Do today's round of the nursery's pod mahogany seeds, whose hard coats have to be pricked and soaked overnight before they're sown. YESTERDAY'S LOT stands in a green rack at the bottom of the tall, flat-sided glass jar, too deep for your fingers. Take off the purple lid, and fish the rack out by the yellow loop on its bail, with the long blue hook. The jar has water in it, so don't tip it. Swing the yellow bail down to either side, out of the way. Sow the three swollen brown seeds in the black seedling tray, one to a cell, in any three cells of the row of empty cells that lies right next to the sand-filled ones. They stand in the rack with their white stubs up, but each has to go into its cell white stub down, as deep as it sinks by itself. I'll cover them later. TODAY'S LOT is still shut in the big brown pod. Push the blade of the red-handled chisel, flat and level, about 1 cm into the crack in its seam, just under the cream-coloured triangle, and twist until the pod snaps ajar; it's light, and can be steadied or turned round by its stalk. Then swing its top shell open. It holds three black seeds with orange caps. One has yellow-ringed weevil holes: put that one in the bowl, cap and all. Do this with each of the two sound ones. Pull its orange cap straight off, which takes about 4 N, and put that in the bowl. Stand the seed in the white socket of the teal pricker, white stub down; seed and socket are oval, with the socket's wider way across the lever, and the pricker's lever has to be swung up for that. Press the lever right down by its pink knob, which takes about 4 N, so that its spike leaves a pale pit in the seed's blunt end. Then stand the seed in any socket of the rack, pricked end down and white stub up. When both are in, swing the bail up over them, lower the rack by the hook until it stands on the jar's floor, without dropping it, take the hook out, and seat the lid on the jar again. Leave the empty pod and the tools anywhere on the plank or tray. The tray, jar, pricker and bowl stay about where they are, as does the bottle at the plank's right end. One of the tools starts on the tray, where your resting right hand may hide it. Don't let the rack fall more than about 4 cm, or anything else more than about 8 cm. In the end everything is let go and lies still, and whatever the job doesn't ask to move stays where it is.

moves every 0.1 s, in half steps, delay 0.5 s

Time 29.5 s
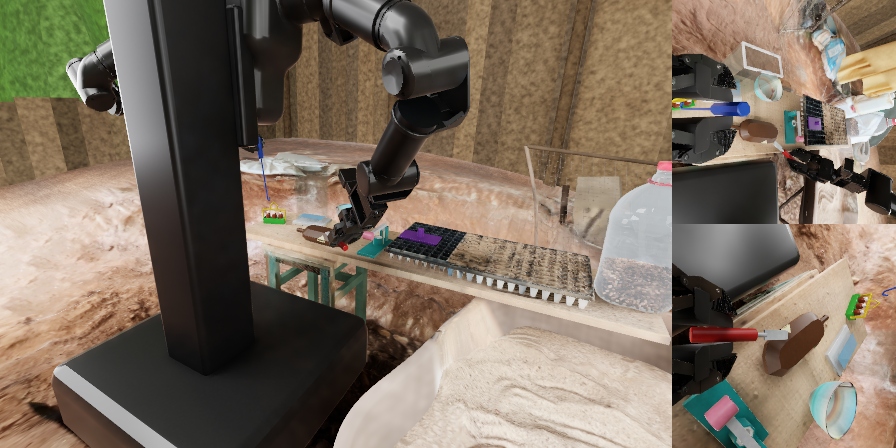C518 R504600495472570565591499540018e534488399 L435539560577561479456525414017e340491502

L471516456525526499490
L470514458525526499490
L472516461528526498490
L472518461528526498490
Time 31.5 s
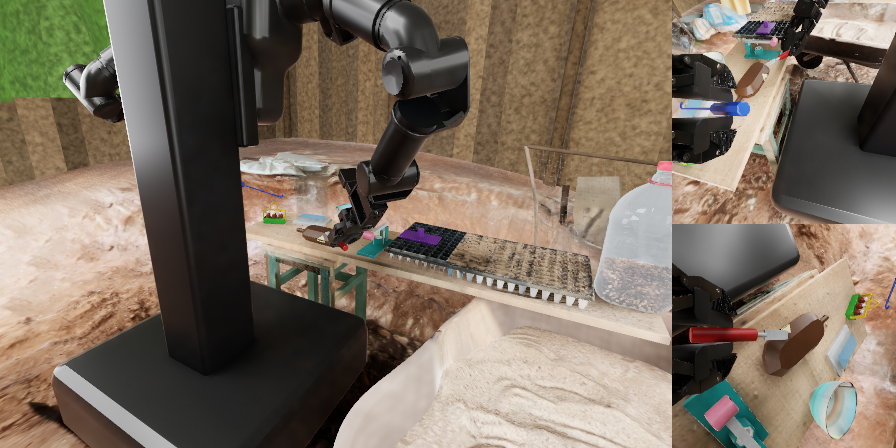C518 R504600495472570565591499540018e534488399 L419565539560578480429563533017e345496497

L504548516525530499490
L504548516526530497490
L503548518528530498490
L503548518527528500490
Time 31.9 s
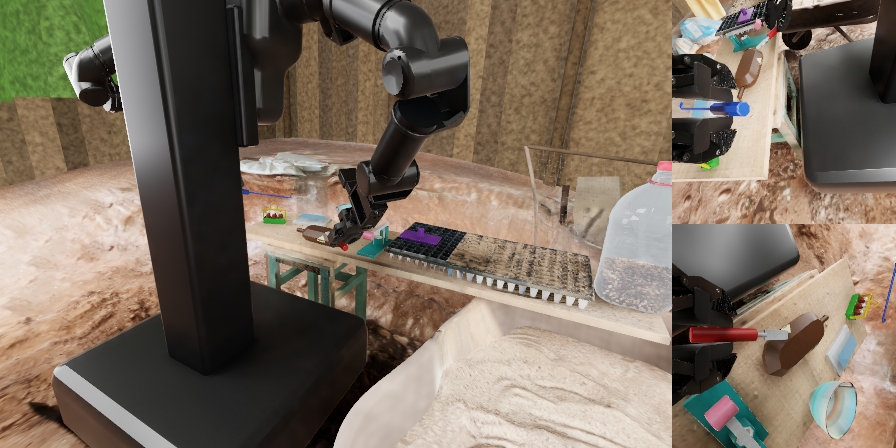C518 R504600495472570565591499540018e534488399 L420575547557581487442551563017e338488505

L505548518525528499490
L507546521526530497490e504502543
L506548523528530498490e507506540
L504546522525528499490
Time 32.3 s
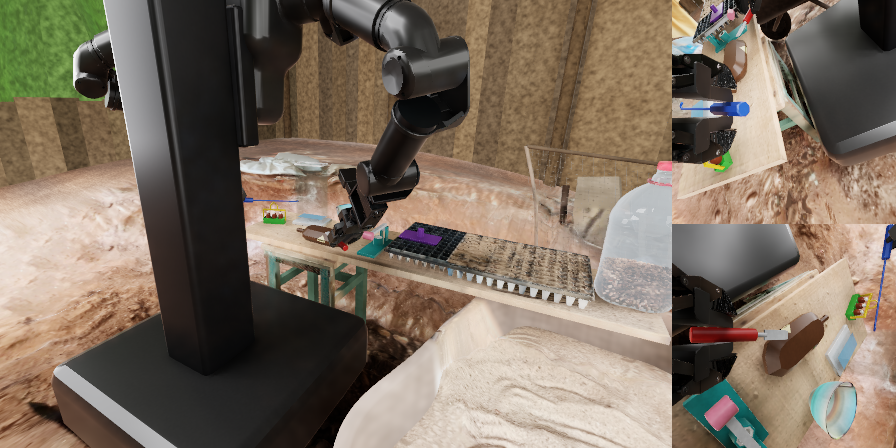C518 R504600495472570565591499540018e534488399 L421583551556582491456539581017e335485511

L503528511515516498490
L504522514513514498490
L504526516515516498490
L504526514515516500490e507502533
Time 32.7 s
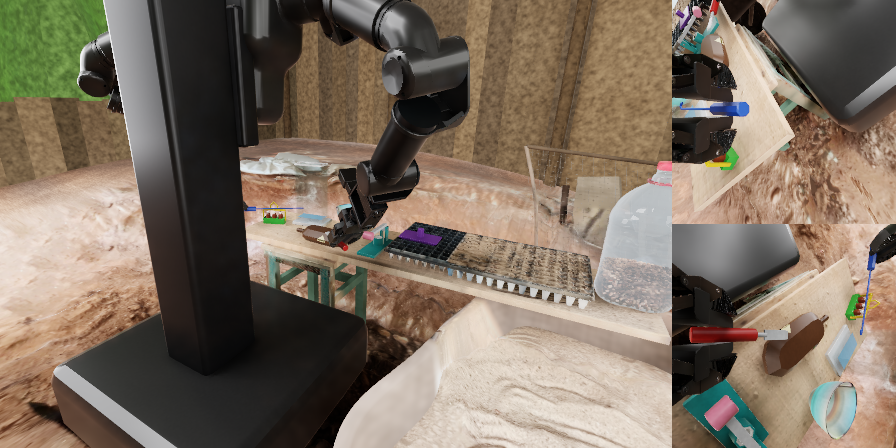C518 R504600495472570565591499540018e534488399 L422593556556583496475522594017e336485518

L504518509511512499490e506496537
L502516507508510500490
L501516504506506500490
L503514505504504499490
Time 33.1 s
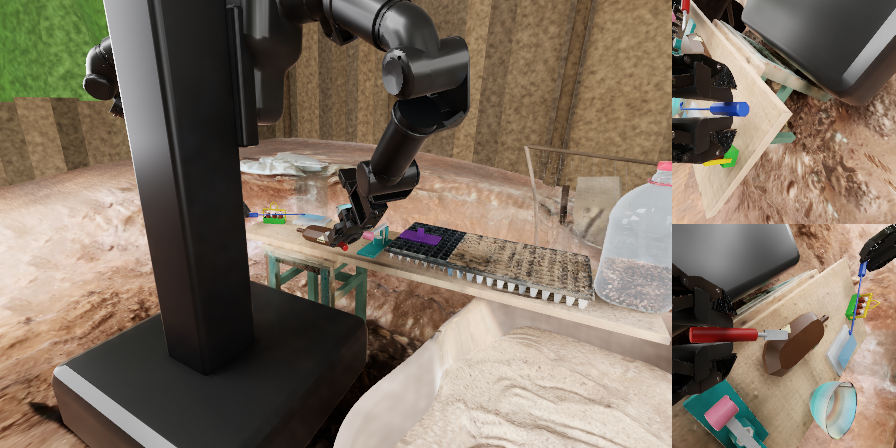C518 R504600495472570565591499540018e534488399 L422599559557582499488509599017e337487522

L503514505504504499490e505498526
L503512505504506499490e505496533
L499510504504506499490
L501506502
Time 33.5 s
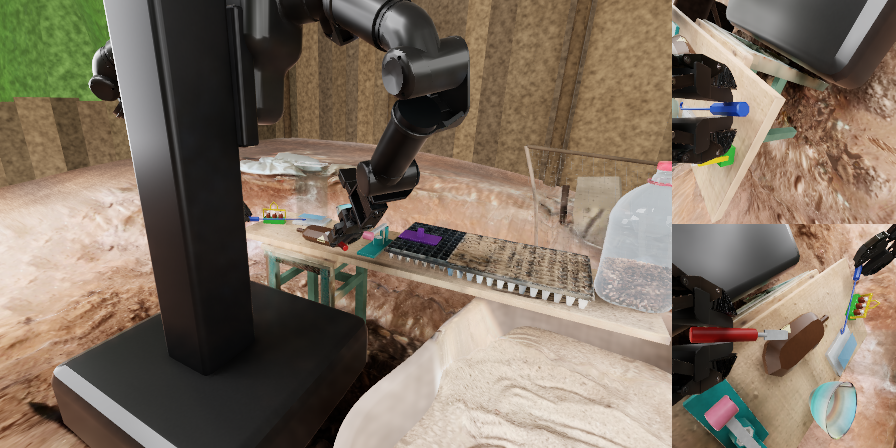C518 R504600495472570565591499540018e534488399 L422604561557582501496502600017e339487526

hold
hold
hold
L502512501
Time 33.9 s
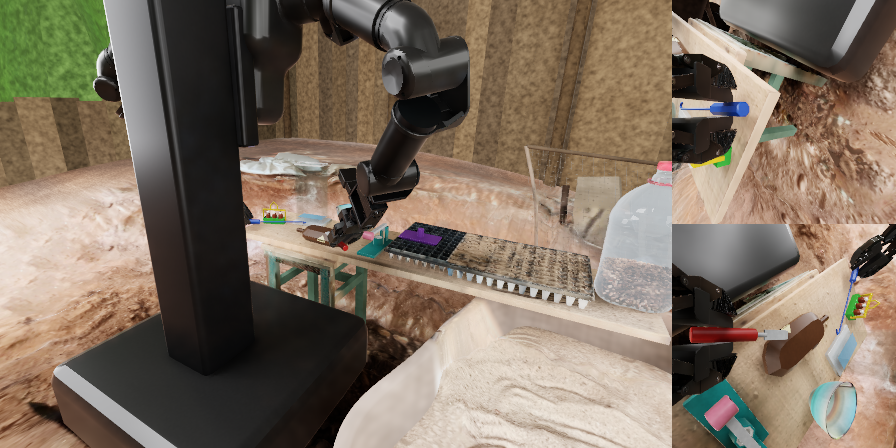C518 R504600495472570565591499540018e534488399 L423606562557582502499499600017e340488529

L502526501
L501520498500500500516
L500506500500500500516e504494524
L502500501500500500514e502488530
L498500501499502502507
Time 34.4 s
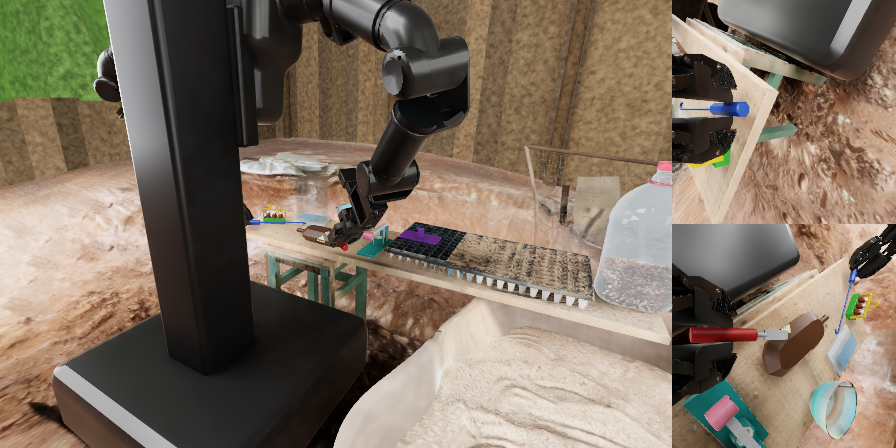C518 R504600495472570565591499540018e534488399 L423608563557582502499497600017e340489530

L494472498500500500500
L487444501500498500500
L495450503504484495511
L508470502507472490511
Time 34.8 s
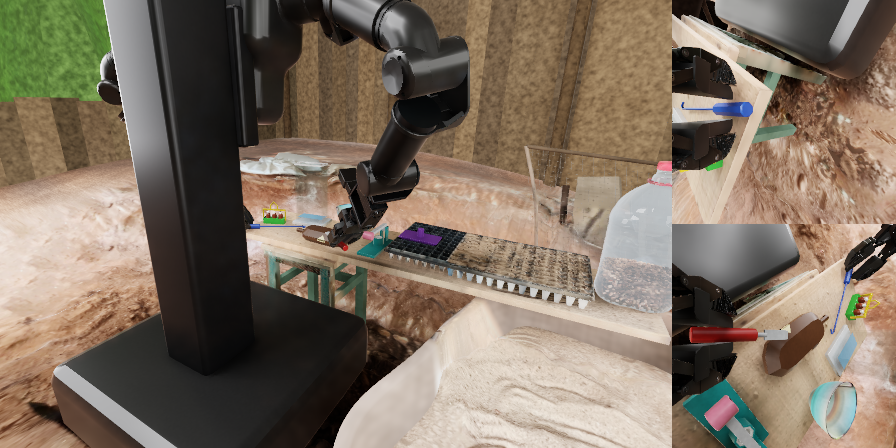C518 R504600495472570565591499540018e534488399 L423610562557582503499497600029e341489531

L515486492505468489508e492496483
L518490495507468490500e496508476
L520492497508468488500
L518494495506466487500
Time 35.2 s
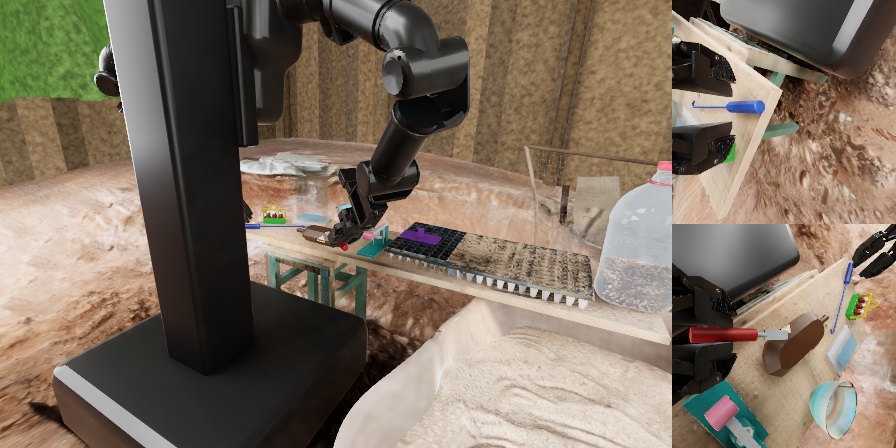C518 R504600495472570565591499540018e534488399 L422602565558581508494495600033e339484533

L517494499508466488500
L519494499508466488500
L519494499508466488500
L519494499508466488500
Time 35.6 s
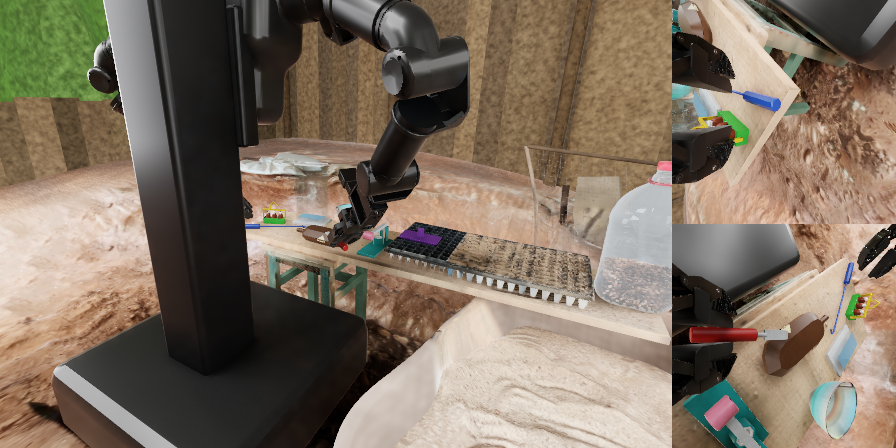C518 R504600495472570565591499540018e534488399 L425600565561576524473490596041e337483529

L520496497508466488500
L519496499508466488500
L519496499508468488500
L520494502508468486500
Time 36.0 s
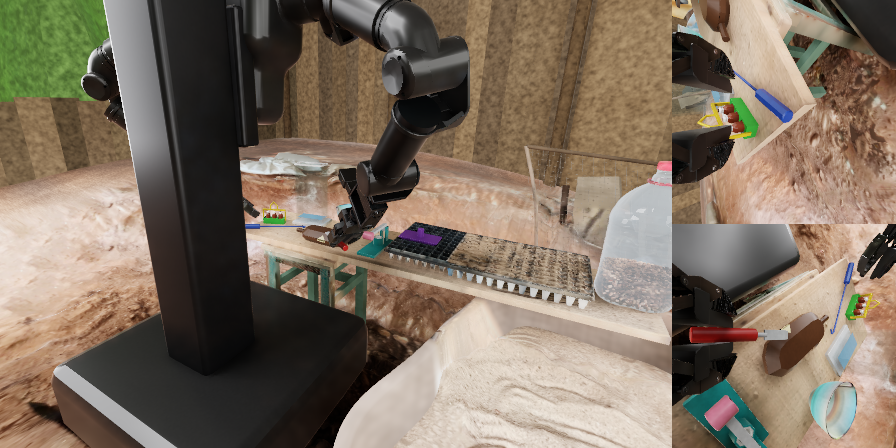C518 R504600495472570565591499540018e534488399 L429598566559568544450488585041e339489518

L522494502508466486500
L522494502508466488500
L525492501510466488500e550538473
L524492503510466486500e553538482
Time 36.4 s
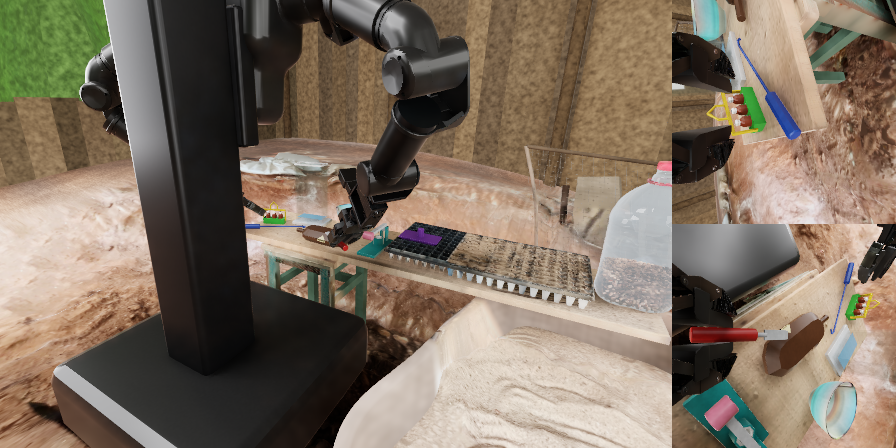C518 R504600495472570565591499540018e534488399 L433596567550558564427488567041e345498505

L527494501508472488500
L523496500507476490500
L516496503505480491500
L516498503505480491500
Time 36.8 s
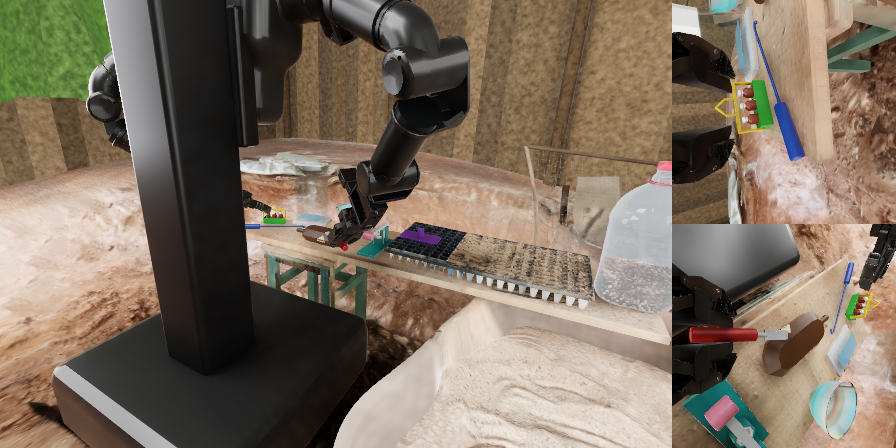C518 R504600495472570565591499540018e534488399 L435595568538550578413490549041e353504496

L515494504507478492500e542526514
L518494503507478492500e538528526
L518498501504490495500
L513500499
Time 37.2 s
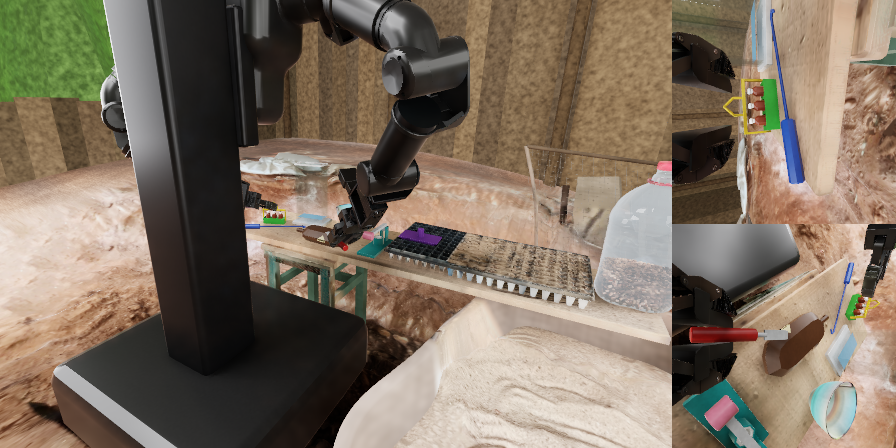C518 R504600495472570565591499540018e534488399 L439593569524542587404496528041e365511491

hold
hold
hold
L504508522
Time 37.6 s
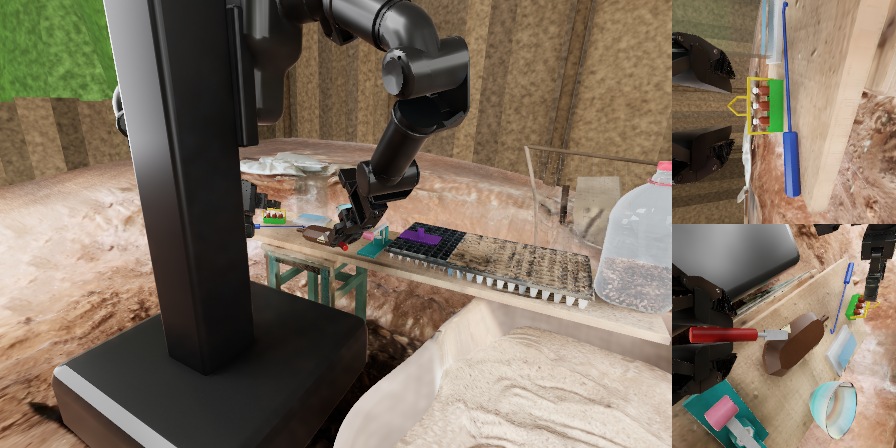C518 R504600495472570565591499540018e534488399 L440592570514538592401499515041e371515491

L508516544498502499500
L507516548e503512547
L503512538e502510544
L508512531
L508512529
L503506520
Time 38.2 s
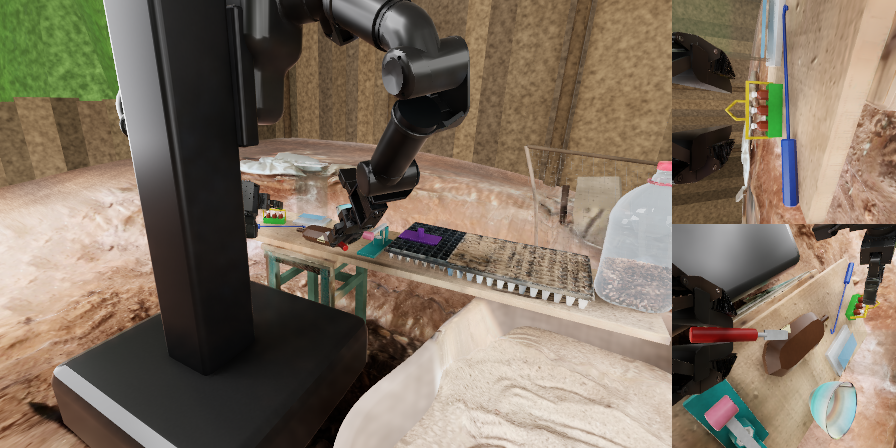C518 R504600495472570565591499540018e534488399 L442594573514538591401500515041e373516494

L502500509
hold
hold
L500500500500502500460
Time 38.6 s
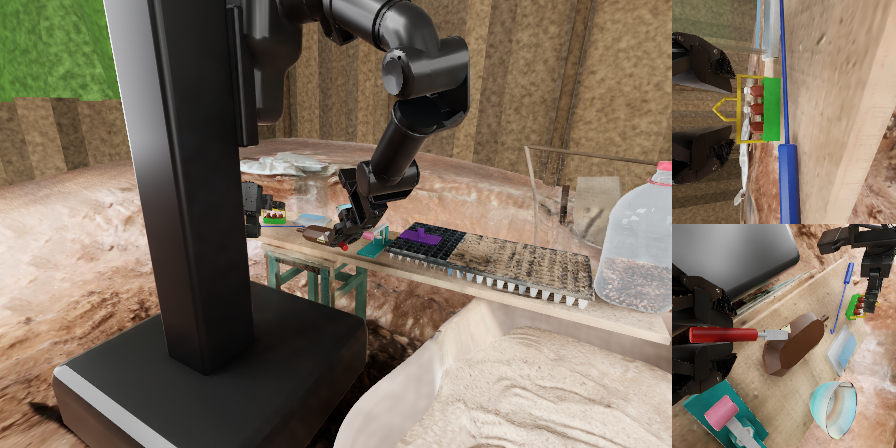C518 R504600495472570565591499540018e534488399 L443596579514538591401500515041e374518500

L500500500500502500460
L500500500500500500467
L501502498500500500470
L501504504487500501470e479494523
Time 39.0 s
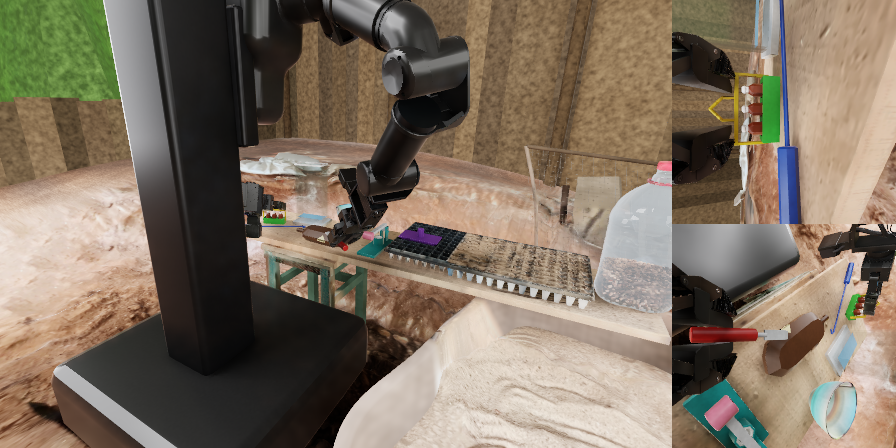C518 R504600495472570565591499540018e534488399 L443597581514538591401500515041e375518501

L502508509474500503470e463488533
L504508509469502506490
L502508509469502506490
L502508507469502506490
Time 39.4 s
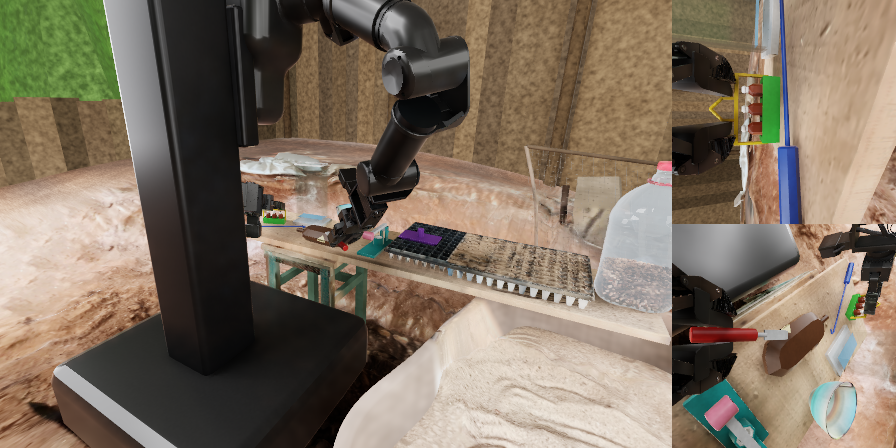C518 R504600495472570565591499540018e534488399 L443597581515538591401500516031e374518502

L500508506469500506490
L500508508469500506490
L500508508469502506490
L500508508469502506490
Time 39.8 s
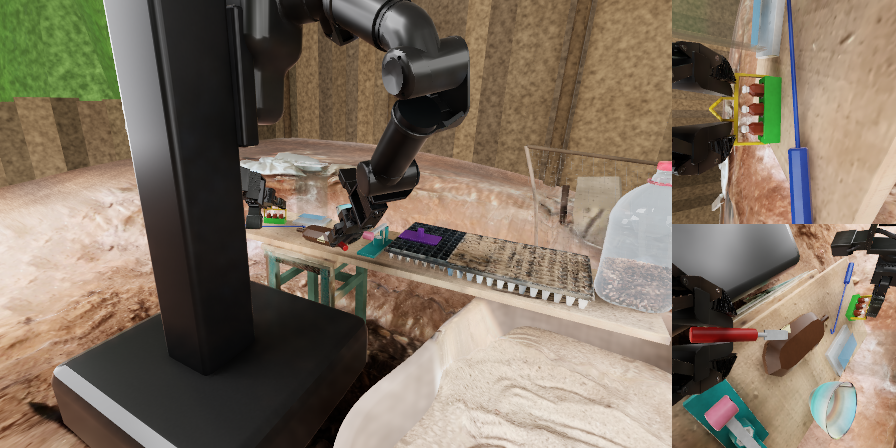C518 R504600495472570565591499540018e534488399 L444597584513555582401501515031e368516508

L500508508471500506490
L499508510471500506490
L501508511469500506490
L501508511469500506490
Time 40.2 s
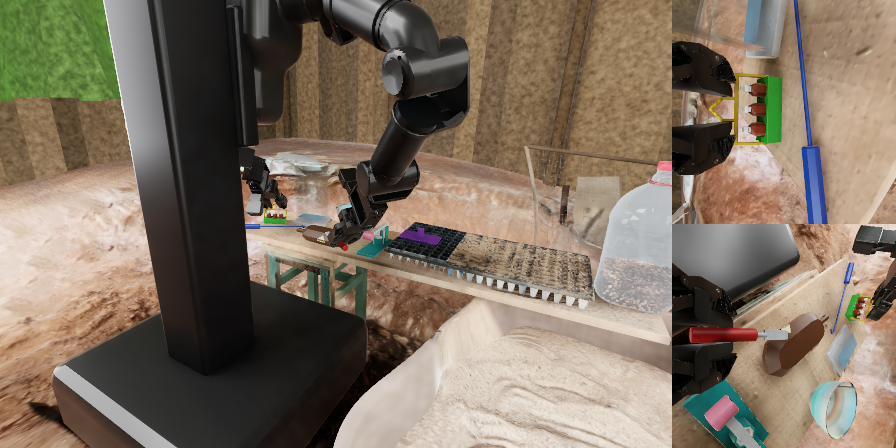C518 R504600495472570565591499540018e534488399 L444599586511572568401500516031e365514515

L500508515472500504490
L497508516472500504490
L497508516472500504490
L497508516471500506490
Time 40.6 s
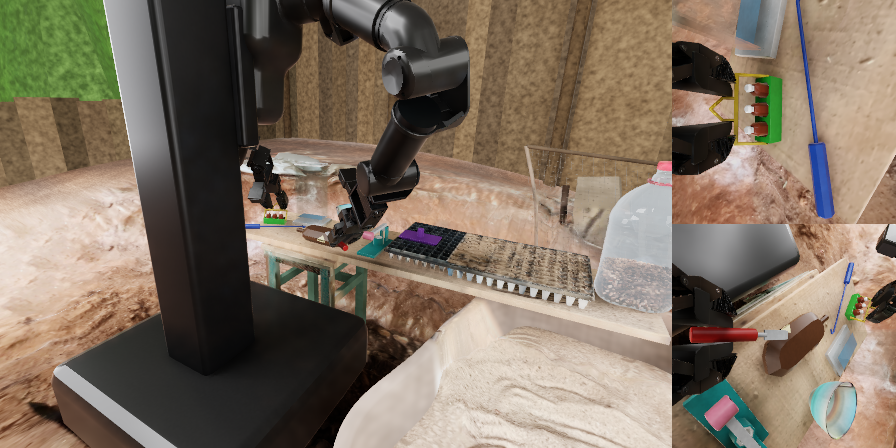C518 R504600495472570565591499540018e534488399 L444601586508586550401500516031e367514523

L502506515473500507490
L504506516472498504490
L504506514472498504490
L502506515472498504490
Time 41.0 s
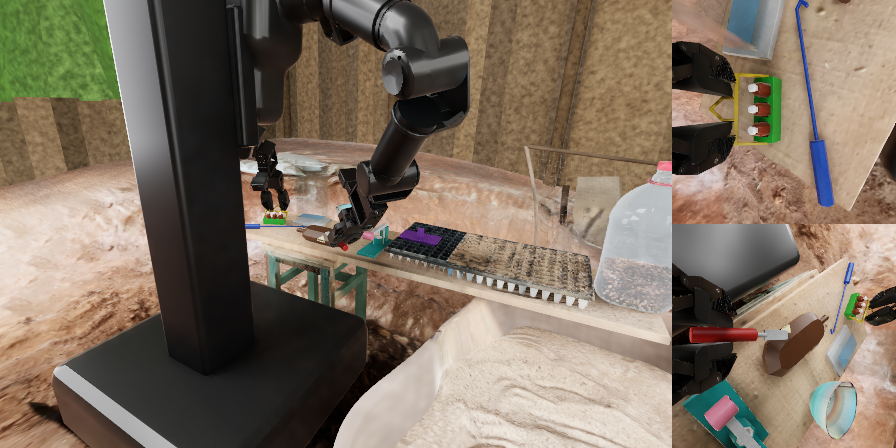C518 R504600495472570565591499540018e534488399 L444603587505595530401500516031e372514533

L505508512472500504490
L504508509472500504490
L504508509472500504490
L504508509472498504490
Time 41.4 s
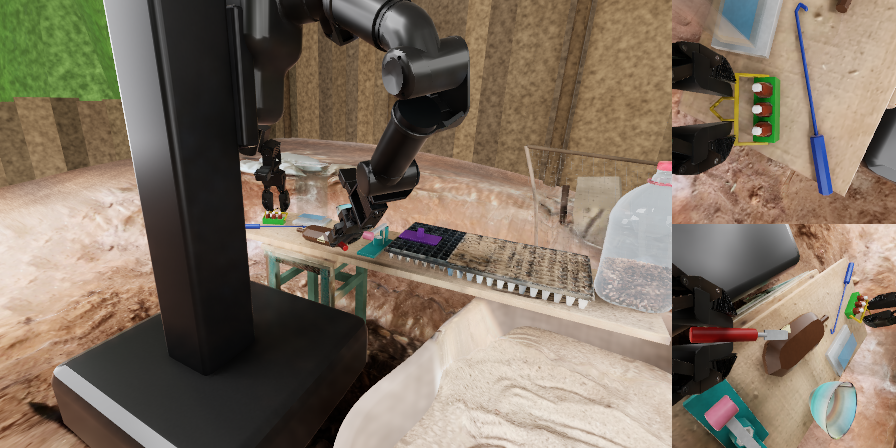C518 R504600495472570565591499540018e534488399 L444605589501600509401499516031e380514543

L504508507472498504490
L506502508482500503490
L502496509
L501498502
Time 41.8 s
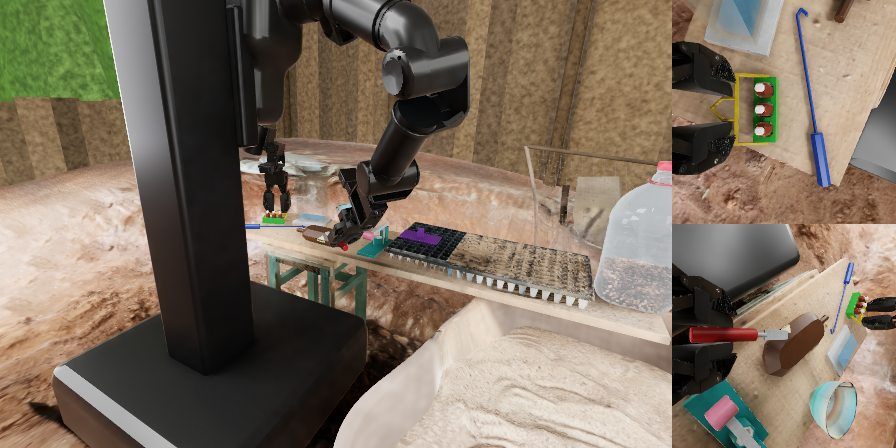C518 R504600495472570565591499540018e534488399 L444607589497599487401499517031e392510554

hold
hold
hold
hold
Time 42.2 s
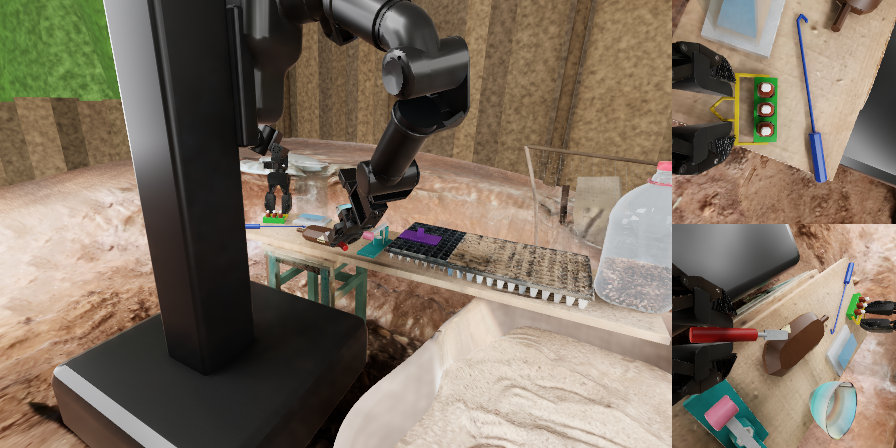C518 R504600495472570565591499540018e534488399 L445608591496597474401500516031e404505562

hold
L500500500500500500514
L500500500500500500512
L502470507500500500510
L502440513
L500442500499490496488
L489458480495480494487
L478476454491472495489
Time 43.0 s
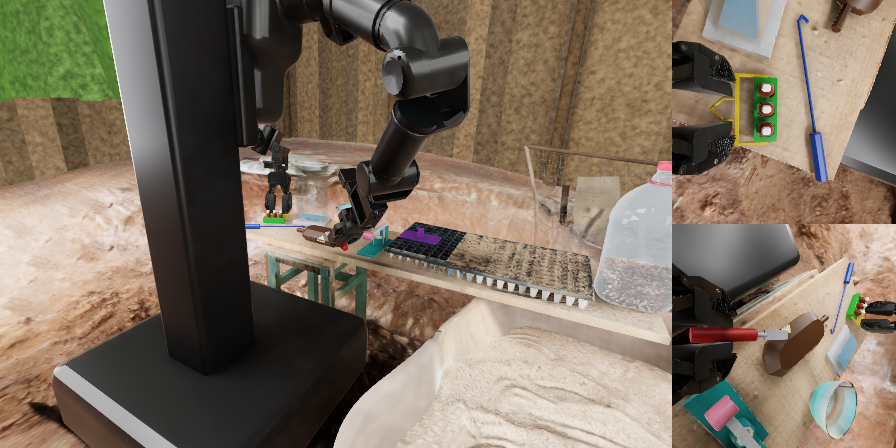C518 R504600495472570565591499540018e534488399 L445608590495597474401500516037e403505562

L477484443489466495495
L487492438488464497500
L496496443488464497500e431510451
L512500445489466495500e443504461
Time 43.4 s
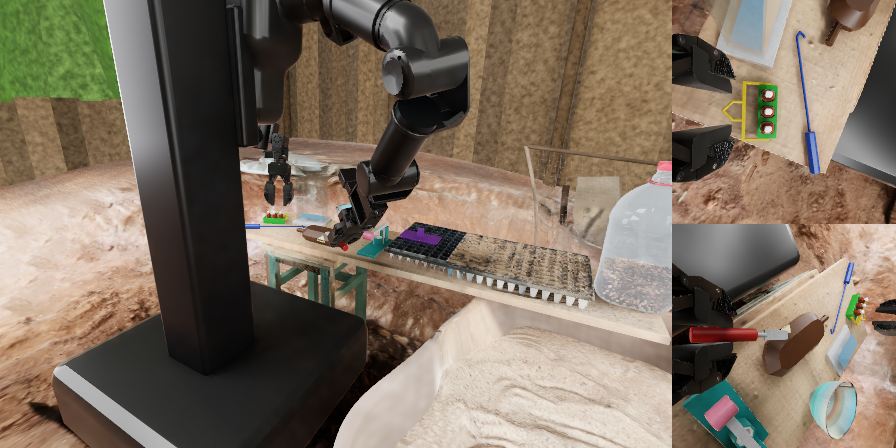C518 R504600495472570565591499540018e534488399 L444597590498596473401501511033e396508557

L514504446490468497500
L531506444488466497500
L540506449487464494500
L545508451487464494500e489512457
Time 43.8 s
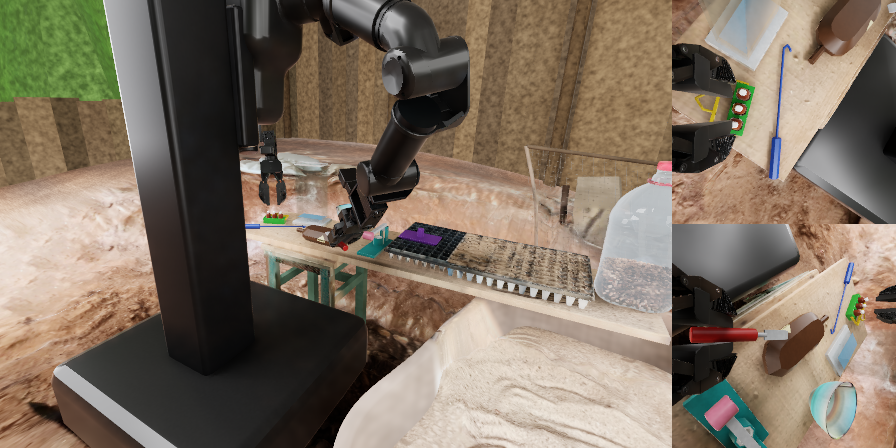C518 R504600495472570565591499540018e534488399 L444594579510594466401505485029e385514545

L545510453488464497500e489510457
L545508451488468497500
L550508450489468495500
L529506471495480496500
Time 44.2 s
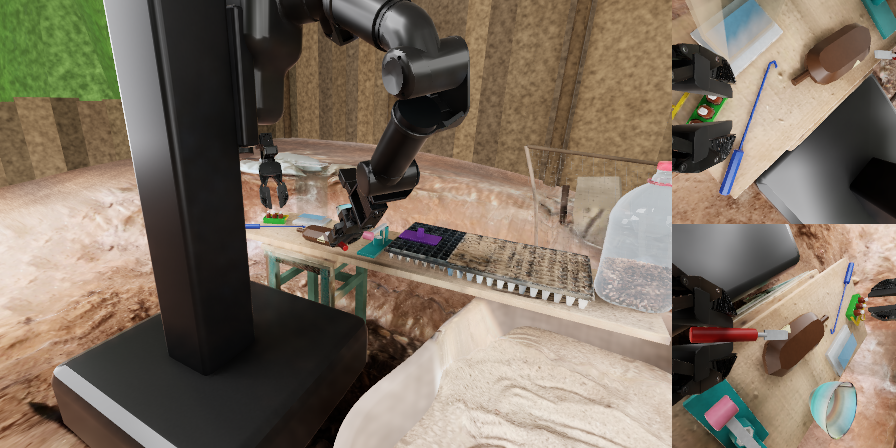C518 R504600495472570565591499540018e534488399 L448595570519591463407504464029e379516537

L522506475494482498500
L525506478494478498500
L529506471493478496500
L518504482496486499500e493500488
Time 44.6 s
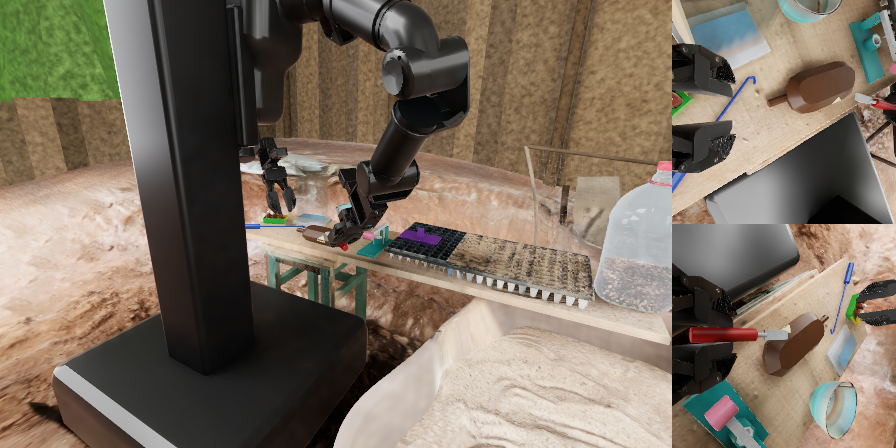C518 R504600495472570565591499540018e534488399 L457597560531587462419503442029e379519528

L512502487498490499500e490498497
L512502489498490499500
L513504485496490499500
L514502487496492499500
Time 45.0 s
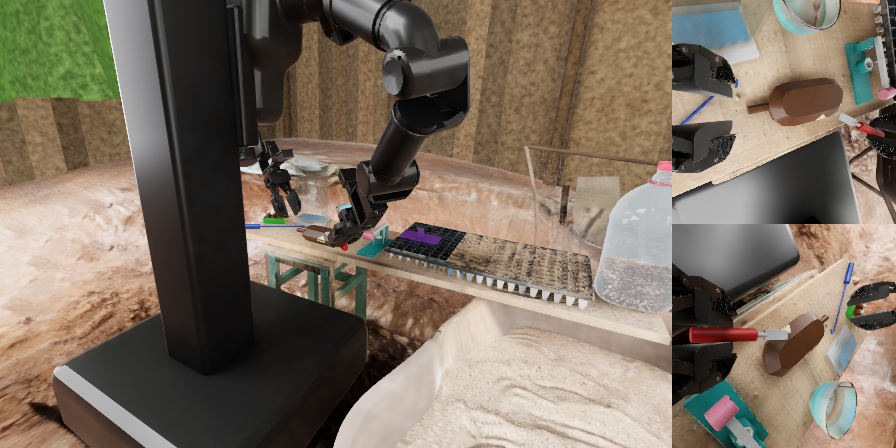C518 R504600495472570565591499540018e534488399 L464598554540584463429502429029e380521520

L511502491498492499500
L510502493498492499500e492498500
L509502490498492499500e489496503
L506502493498494499500
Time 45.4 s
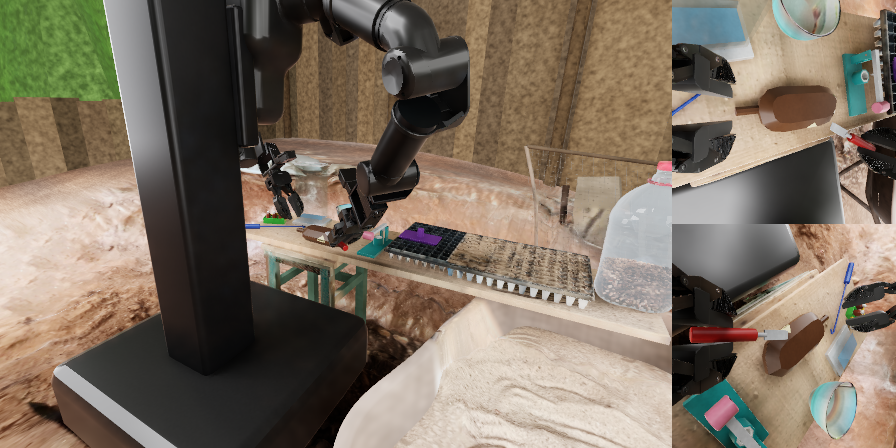C518 R504600495472570565591499540018e534488399 L467598551543583464435501424029e380521517

L504500495
hold
hold
hold
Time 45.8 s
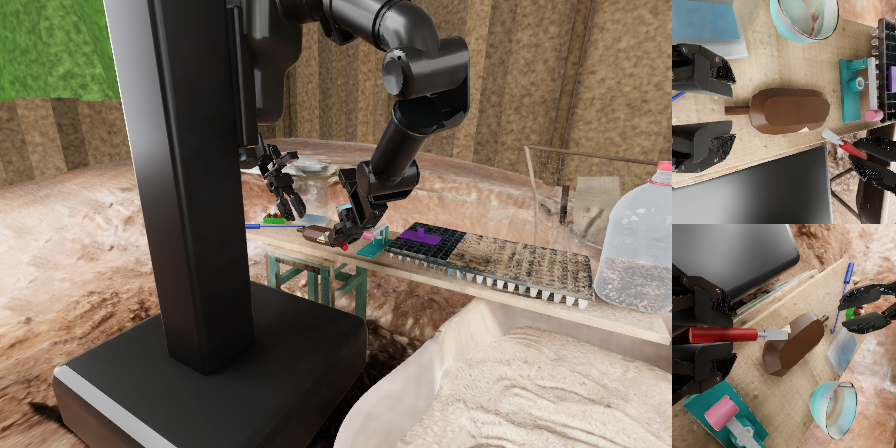C518 R504600495472570565591499540018e534488399 L469599550545582466439500421029e380521515

hold
L505520497500498500500
L509542492500496500500
L510544488
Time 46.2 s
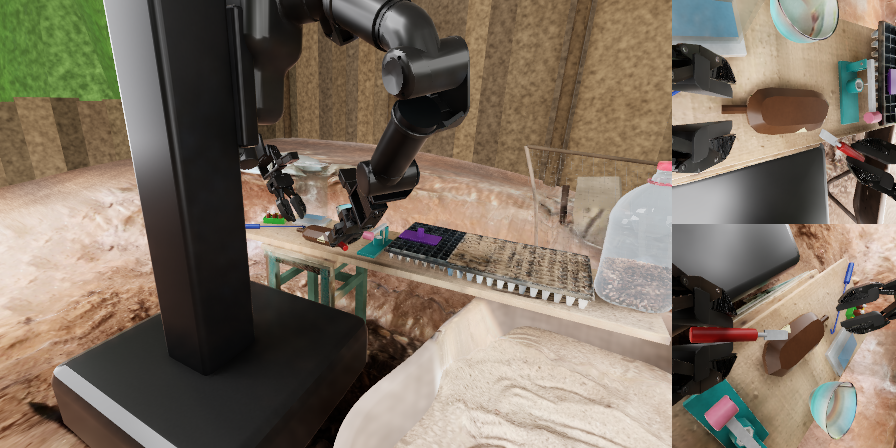C518 R504600495472570565591499540018e534488399 L469599549546582465440500420029e380521515

L509534492
L510530495e503500520
L508532494e502498521
L501520498
L498506499
L499500504500500500471
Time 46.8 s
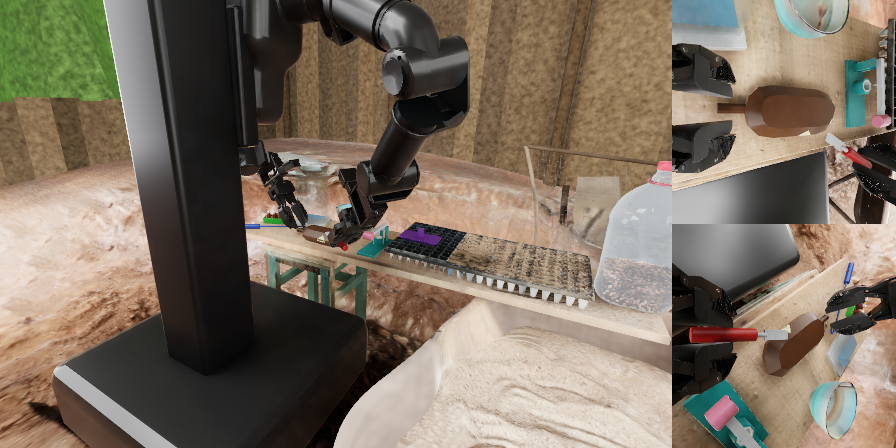C518 R504600495472570565591499540018e534488399 L471606547547582466442499419029e382521515

L498500501500500500471
L498500501502500501479
L497502503502500501487
L494502492500488500487e481496488
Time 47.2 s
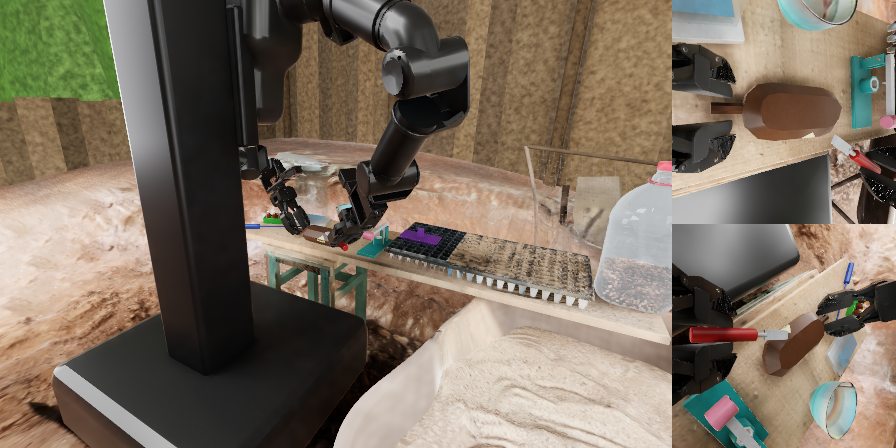C518 R504600495472570565591499540018e534488399 L473610546546582466442499419029e383522518

L489502482500476500487e470492466
L484500468499472502490
L485502465498472501490
L489500468498472499490
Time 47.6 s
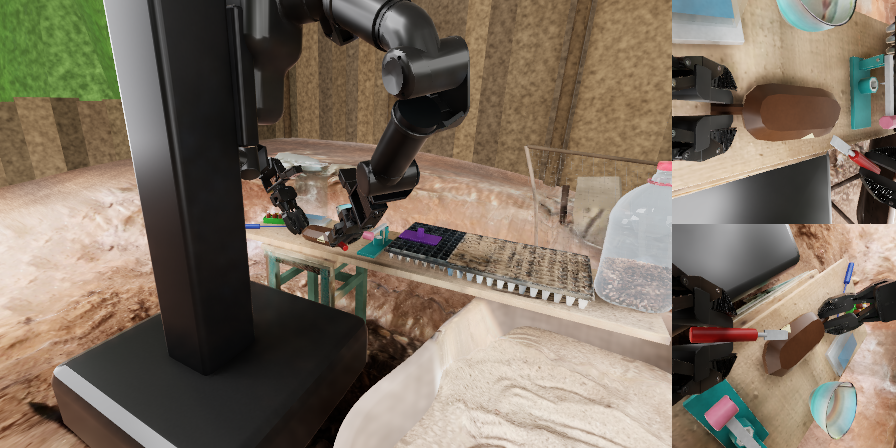C518 R504600495472570565591499540018e534488399 L473610546547582467442500419014e381521516

L487500471500472500490
L486500469500472500490e474484453
L486500469498472499490e474482459
L485500465498474501490
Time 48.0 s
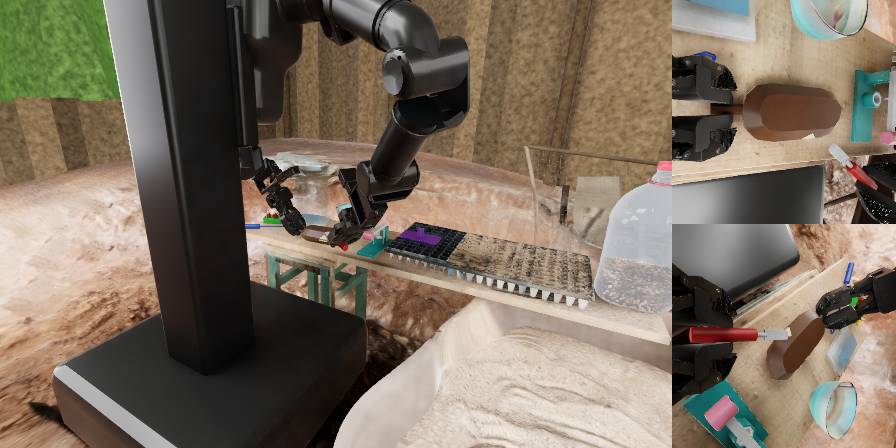C518 R504600495472570565591499540018e534488399 L471610543552582476458500409014e377520509

L487500465498472499490
L487500467498472499490
L486500471498472499490e481480463
L486500471498472499490e479480471
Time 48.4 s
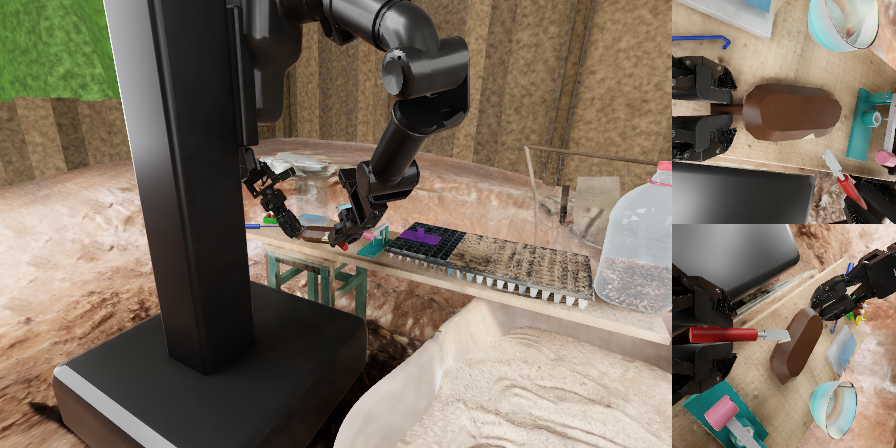C518 R504600495472570565591499540018e534488399 L468610539556582487476501403014e374518499

L487500467498474501490
L487500465498472501490
L487500467498470499490e492478464
R498512506 L487500471498474499490e483480480
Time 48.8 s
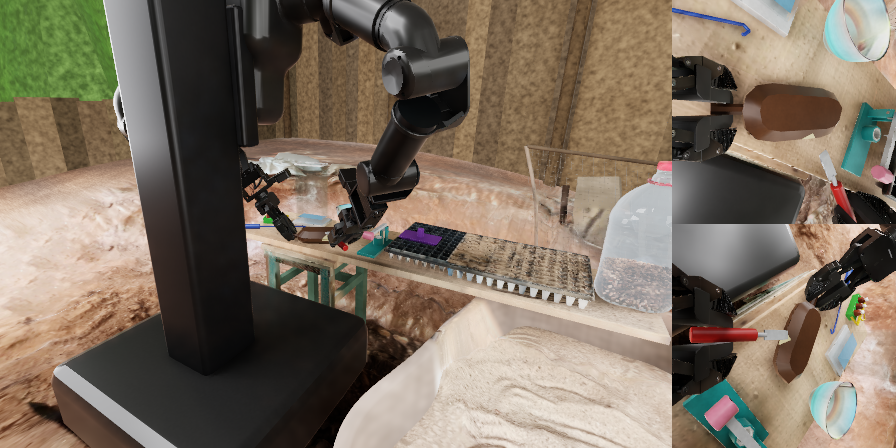C518 R504600495472570565591499540018e534488399 L466610534557582498496501400014e372514488

R495524509 L489500474498480499490
R495526509 L492500477498484499490
R498514506 L496500484498490501490e486494504
R499510504 L497500489499492502490e481498515
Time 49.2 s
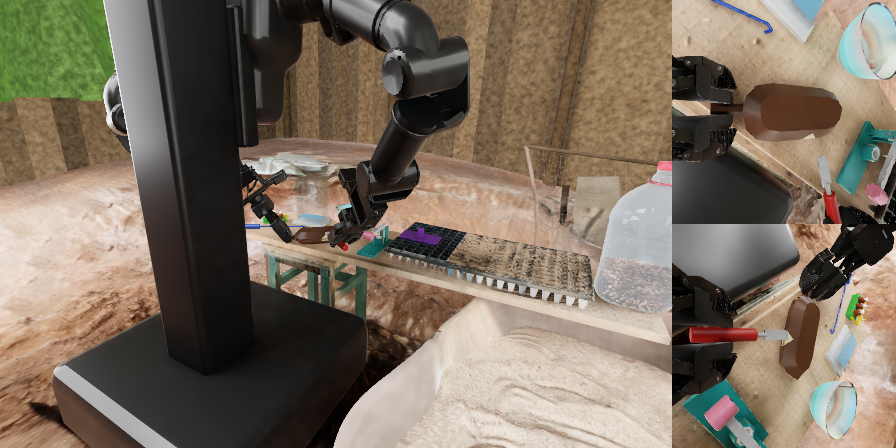C518 R504600495472570565591499540018e534489400 L463610529557582510516501401014e371510481

R496512505 L496500491500494500490
R496514505 L495500488498492499490
R498512506 L493500488500490500490
R498514506 L495500488500488500490e488496505
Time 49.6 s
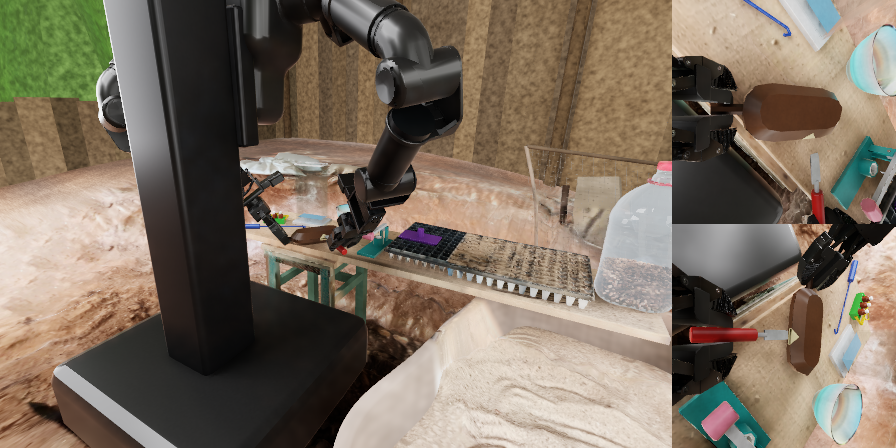C518 R504604497472571565592500540018e532492401 L461610525555582517530500405014e369507477

R496512505 L497500489498490499490e483498516
R497506503 L498500493
L499500496
hold
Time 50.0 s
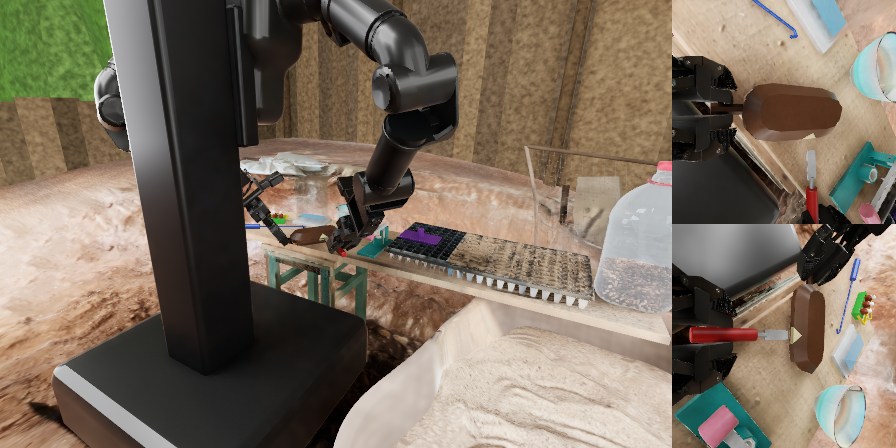C518 R503606498472571565592499540018e530494402 L460610524553582521536500407014e367507478

hold
R494498513499500498490
R488496526495500494490
R487492532
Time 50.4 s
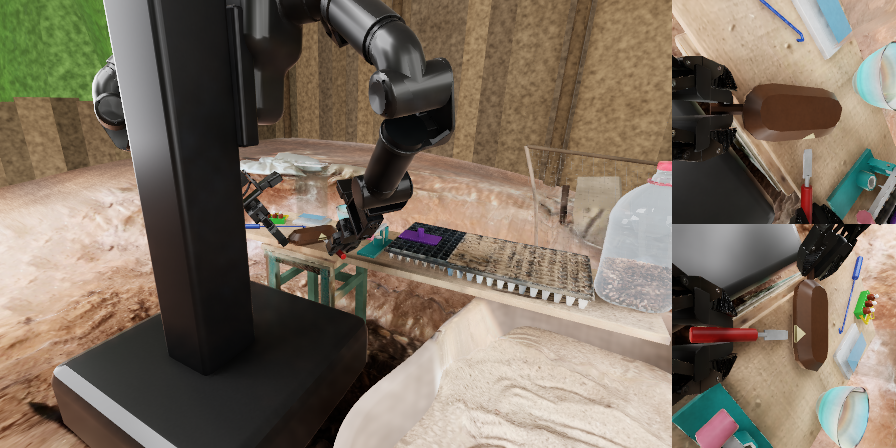C518 R503608498472571565592499540018e529496403 L460610523553582523541500409014e366506478

R487492530
R493498519504500493490
R494498515505500489490
R492498506509500482490
R496496501512500472490
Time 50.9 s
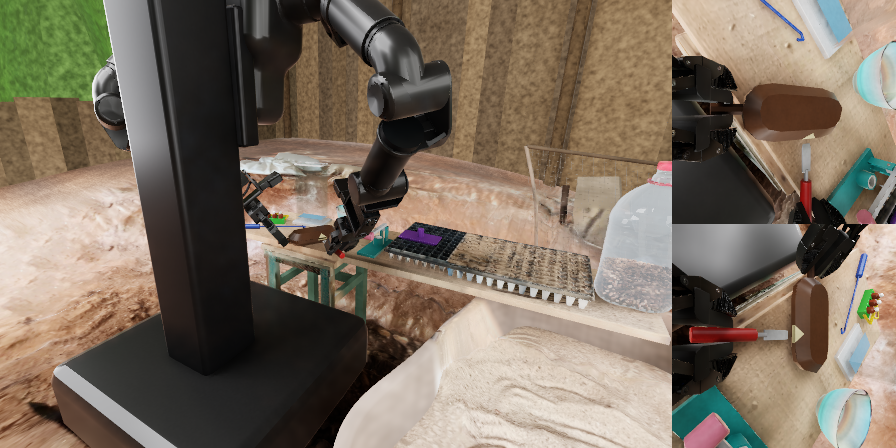C518 R502608501473573563592498540018e529497403 L460610523552582523541500409014e366506478

R493498496513502470490
R493498496513500470490
R493498496512500472490
R493498496512500472490
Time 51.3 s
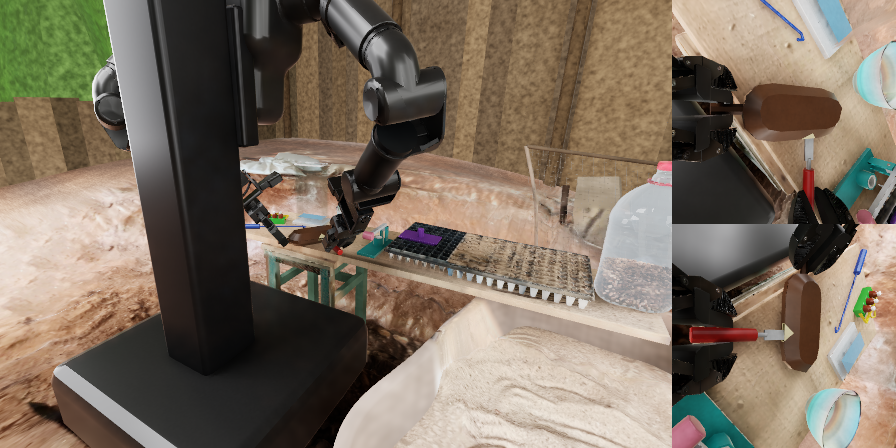C518 R501607505479572566591490540018e527498404 L460610523552582523541500409014e365506478

R493500496512500472490
R493500496512500472490
R493498496506500487490
R493496496
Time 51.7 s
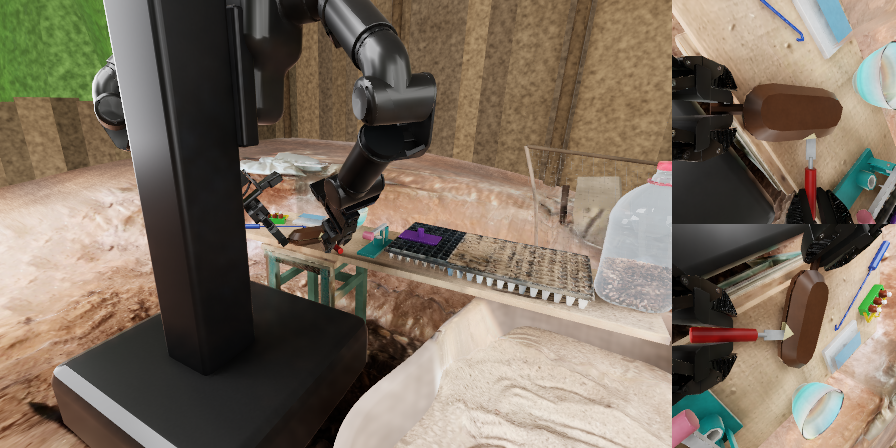C518 R501607505497567574585463538018e521500403 L460610523552582523541500409014e365506478

R499486498493500519490
R501482498487500532490
R509482505493500519490
R507490504
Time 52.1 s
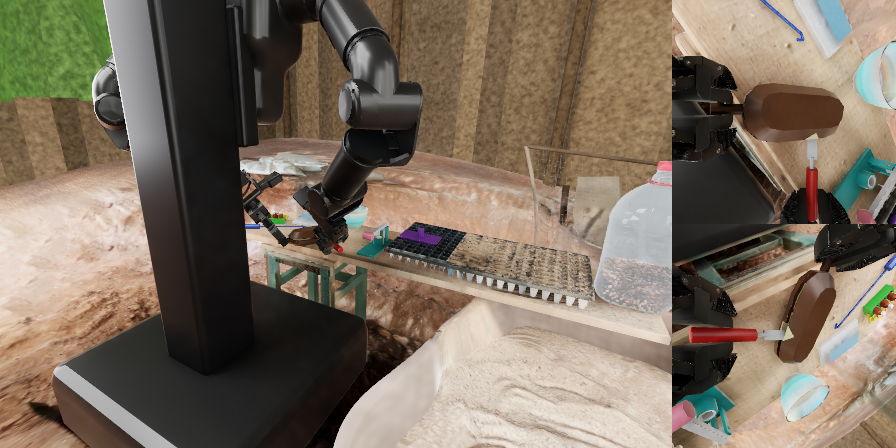C518 R501606505507561579577447534018e518501402 L460610523552582523541500409014e365506478

hold
hold
hold
hold
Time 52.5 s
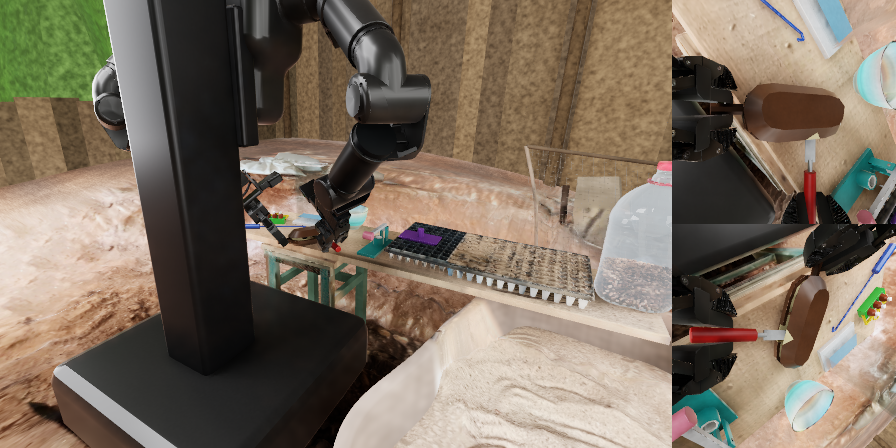C518 R500604505498566575584460537018e520499401 L460610523552582523541500409014e365506478

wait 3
R497490503494500515490
R496482507487500530490
R504472516487500532490
R504470516487500532490 Le488504521
R502464523490500528490 Le486504527
R500460529491502524490
